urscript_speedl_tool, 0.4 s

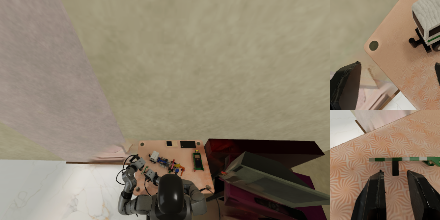R -125 1126 278, -75 46 47, 53 0 85, 22. L -159 970 334, 29 57 77, 65 47 -60, 70. Camera 1145, 2 77 64, 100 -2 0

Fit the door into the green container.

speedl(in_tool([0.000, 0.001, 0.019, 0.00, 0.00, 0.00]), a=5) # right
rq_move(189) # right
speedl(in_tool([0.000, 0.000, 0.000, 0.00, 0.00, 0.00]), a=5) # left
rq_move(27) # left
